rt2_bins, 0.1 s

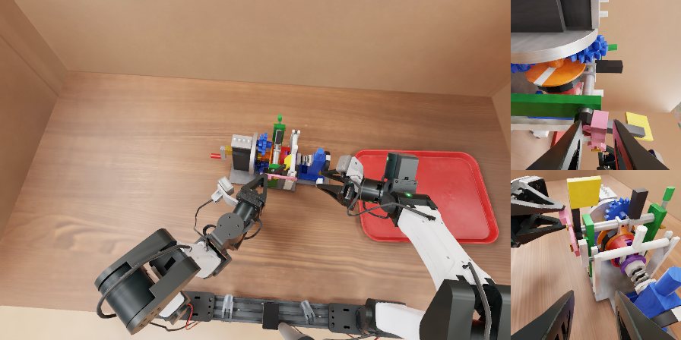R 325 -111 166, 32 85 -41, 94 -35 0, 36. L 318 44 157, 91 -40 -5, 5 0 100, 28. Camera 36 57 868, 40 1 -92, 7 -100 2

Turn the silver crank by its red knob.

0 128 128 128 128 128 128 158 122 135 129 129 130 128 180
